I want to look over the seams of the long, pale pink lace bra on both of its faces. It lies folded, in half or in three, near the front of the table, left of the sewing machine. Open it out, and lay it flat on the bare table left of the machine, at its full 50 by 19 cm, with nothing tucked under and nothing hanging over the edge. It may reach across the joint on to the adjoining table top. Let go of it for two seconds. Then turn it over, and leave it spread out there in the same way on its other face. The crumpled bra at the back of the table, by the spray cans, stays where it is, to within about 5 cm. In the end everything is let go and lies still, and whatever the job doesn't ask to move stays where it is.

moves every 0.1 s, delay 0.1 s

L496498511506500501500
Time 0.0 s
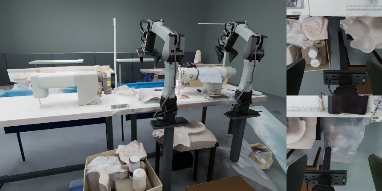C516 R649532579489588547596497527087 L507535538489590542597500526087

L493496522512500503500
L490495532517500504500
L490491537521500505500
L491485537524500505500
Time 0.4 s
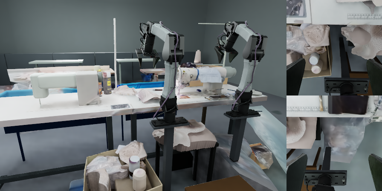C516 R649532579489588547596497527087 L505537544486587547597501526087

L493481535524500504500
L495480531522501503500
L498482523518501502500
L499484519515501502500
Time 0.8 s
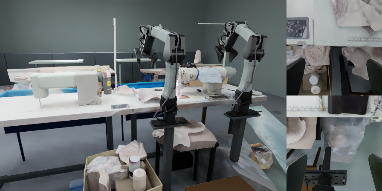C516 R649532579489588547596497527087 L502537552482578560596501527087

L500484516514501501500
L500484515514501501500
L501485514513501501500
L500485513513501501500
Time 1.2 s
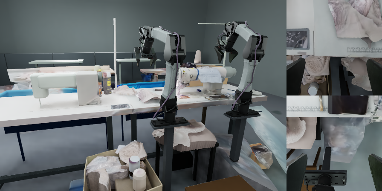C516 R649532579489588547596497527087 L501536556481573566596501527087

L500484513513501501500
L501484513512501501500
L502484510511501501500
L503485507509501500500
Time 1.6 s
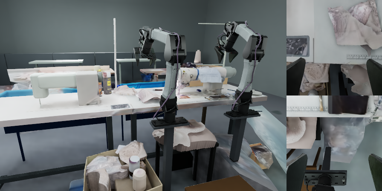C516 R649532579489588547596497527087 L500536559480569570596500528087

L504486504508502500500
L504486503507502500500
L504487502506502500500
L504488502506502500500
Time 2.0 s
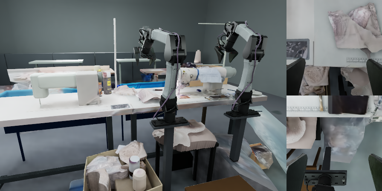C516 R649532579489588547596497527087 L499535560480567571596500527087

L504489501505501500500
L502492501504501500500
L501497501
hold
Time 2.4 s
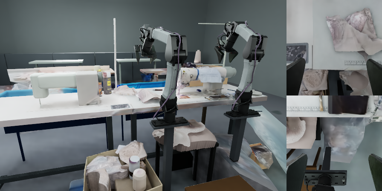C516 R649532579489588547596497527087 L501532561481563575597499526087

L499503500
L499502500
L499502500
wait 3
L504513506501495502494
L510526512502491504494
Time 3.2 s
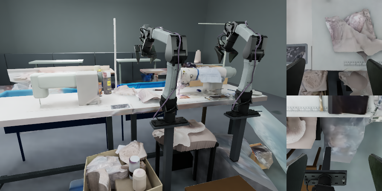C516 R649532579489588547596497527087 L501532561481563575597498526086

L514534516503487506500
L507516514505488507500
L500508515508485509494
L499508517510483510494
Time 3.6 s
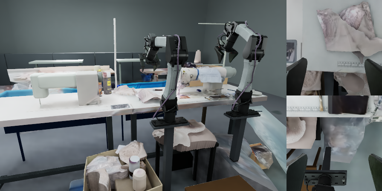C516 R649532579489588547596497527087 L507546564477565572595500531081

L506519518509482511500
L503511514508485509500
L500510515509483509493
L499512518510481510493
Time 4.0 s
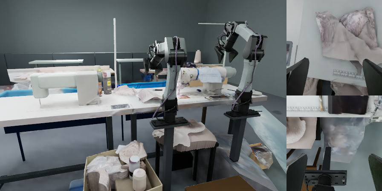C516 R649532579489588547596497527087 L511554568465560572591505541075

L505524520508481510500
L503520515505484508500
L500521515505483508494
L501520515507481509494
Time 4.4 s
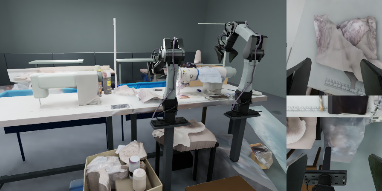C516 R649532579489588547596497527087 L515562573453554570586508551069

L507528518507481510500
L504523512505484508500
L503523511506483509494
L503520512507482509494
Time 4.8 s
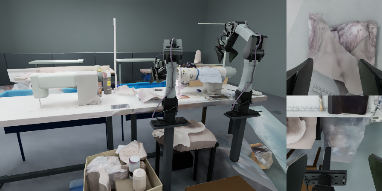C516 R649532579489588547596497527087 L518571578442549565579511561063

L508527514507482510500
L506524509504485509500
L503515508505486508493
L501507508506486508493
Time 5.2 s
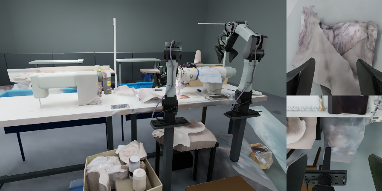C516 R649532579489588547596497527087 L522581582433544560571513569058

L503507509506487508500
L504506510505489507500
L504503508505490507500
L502499507504491506500
